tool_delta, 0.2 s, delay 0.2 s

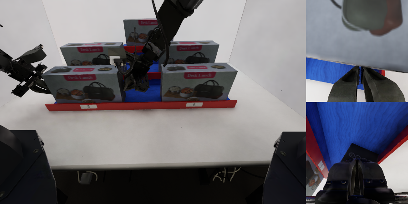R -106 250 421, -57 80 17, 22 35 -91, 0. L -365 256 406, 55 81 19, 15 12 -98, 0. Camera 317, -1 60 80, 100 1 0

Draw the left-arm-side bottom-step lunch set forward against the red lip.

R482528503496499497500 L512513505497502503500
